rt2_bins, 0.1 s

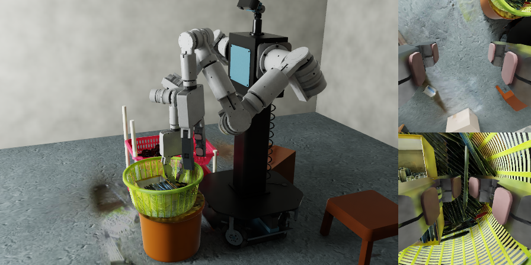R 410 -30 357, 1 1 -100, -98 -18 -1, 23. L 459 415 673, -5 1 -100, -69 -73 3, 102. Camera 901 1675 1273, -32 -88 -34, -94 34 0

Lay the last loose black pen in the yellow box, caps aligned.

0 128 128 124 128 128 128 188 128 128 128 128 128 128 0
